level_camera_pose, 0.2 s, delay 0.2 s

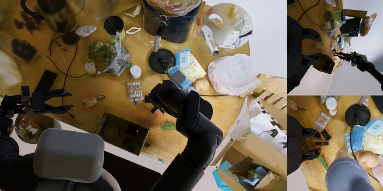R 64 1342 302, 0 100 0, 70 0 -71, 38. L -324 1283 315, 91 37 18, 24 -14 -96, 49. Camera 1410, 0 97 26, 100 0 0
R516835326500600500570500429038 L419821329591537518524486404049

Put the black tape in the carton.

R516836326500600500571500429039 L419821329591537518524486404050
